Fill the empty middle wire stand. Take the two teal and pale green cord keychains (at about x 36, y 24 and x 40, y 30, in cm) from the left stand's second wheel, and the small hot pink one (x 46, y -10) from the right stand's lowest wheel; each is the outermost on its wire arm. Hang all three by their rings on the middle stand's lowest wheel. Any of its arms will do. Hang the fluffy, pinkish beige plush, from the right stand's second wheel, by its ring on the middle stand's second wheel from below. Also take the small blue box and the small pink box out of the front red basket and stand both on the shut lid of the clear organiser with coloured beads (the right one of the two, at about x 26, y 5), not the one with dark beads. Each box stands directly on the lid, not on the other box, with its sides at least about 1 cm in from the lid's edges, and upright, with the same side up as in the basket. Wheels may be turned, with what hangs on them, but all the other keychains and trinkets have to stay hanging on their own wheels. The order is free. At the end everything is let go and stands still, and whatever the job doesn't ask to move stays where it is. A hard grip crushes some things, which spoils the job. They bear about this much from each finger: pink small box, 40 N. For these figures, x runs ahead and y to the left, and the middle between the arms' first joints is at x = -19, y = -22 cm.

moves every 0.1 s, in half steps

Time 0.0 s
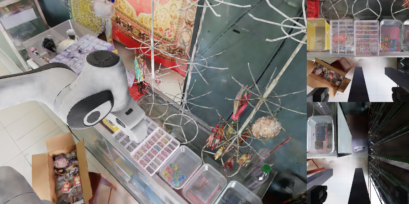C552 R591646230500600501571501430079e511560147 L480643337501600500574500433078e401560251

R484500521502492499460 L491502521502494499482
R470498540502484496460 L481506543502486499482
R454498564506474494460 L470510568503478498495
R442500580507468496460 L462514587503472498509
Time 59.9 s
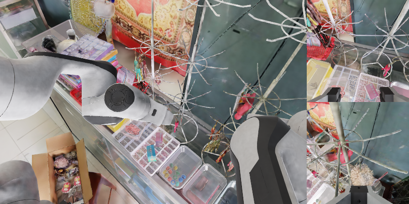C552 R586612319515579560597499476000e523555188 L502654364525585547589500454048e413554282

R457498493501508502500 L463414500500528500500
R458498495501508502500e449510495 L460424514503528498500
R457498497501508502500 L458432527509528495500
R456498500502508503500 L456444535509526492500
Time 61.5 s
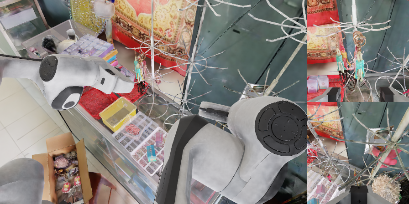C552 R560613328520578559595499469000e507560192 L479635392557561555570499429048e390561290

R478488566503508501500 L513508511
R482488568503510501500 L511508512
R474476538506510499500 L510508510
R465468511512512497500 L507506508
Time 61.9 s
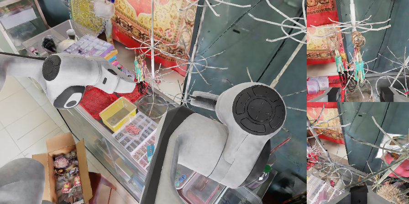C552 R557612335522577560594499466000e505562196 L480636393557561555569501428048e392560292

R457468478519514493500 L503504505
R453472455525518490500
R464496431531526486500
R479516415535532484500
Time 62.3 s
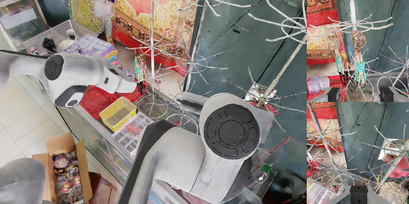C552 R550608330529568567592500460000e497564190 L481636393556562555570501428048e394560292

R511534411537534481500 L498498497
R538546413536534479500 L500498496
R542538432528528484500 L500498496
R549538449522524487500
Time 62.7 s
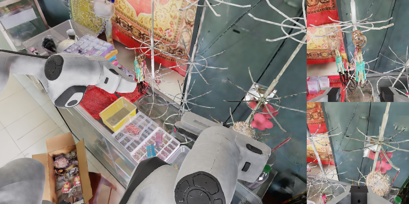C552 R553614319545552572585498448000e487569185 L481636393556562555570501429048e394560292

R546534464520518491500
R544534472518516492500
R542534480515514494500
R534530487514510496500
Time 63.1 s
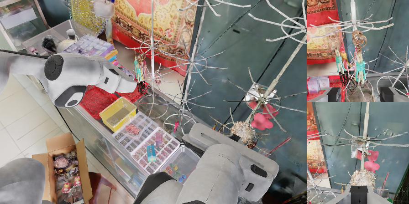C552 R559618314554543573581497442000e486571187 L481636393556562556570501429048e394560292

R527524491511508498500
R520522495510506501500
R517520497508506502500
R516520500509504504500
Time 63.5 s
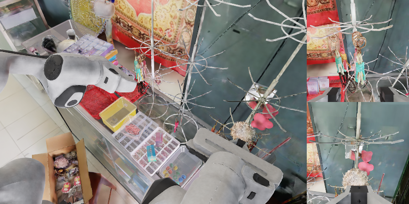C552 R563620312557538573579496439000e486571190 L481636393556561556570500429048e394560292

R516520500509504504500 L498502497
R516520500507504505500 L499504498
R513518502506504506500 L499502498
R507514505504502507500
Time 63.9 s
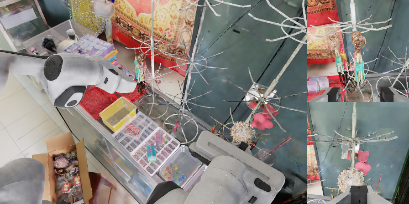C552 R565621311560535572578496438000e486572191 L481636393556561555570500429048e394560292

R503510505504502507500
R501510506504500507500
R501510506503500510500
R501510506503500510500
